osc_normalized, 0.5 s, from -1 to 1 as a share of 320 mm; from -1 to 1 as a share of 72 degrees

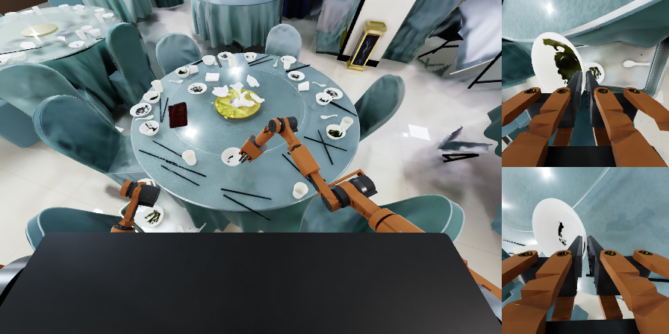R 561 39 104, 19 38 -90, -44 -79 -43, 7. L 382 488 47, 29 34 -90, -60 -66 -44, 6. Base. Camera 58 -1 823, 54 -1 -84, 0 -100 1

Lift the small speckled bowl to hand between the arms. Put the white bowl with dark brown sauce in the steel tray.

[0.013, 0.021, 0.002, 0.000, 0.000, 0.017, 1.00, -0.125, 0.010, -0.193, -0.002, 0.001, -0.002, 1.00, 0.000, 0.000, 0.000]
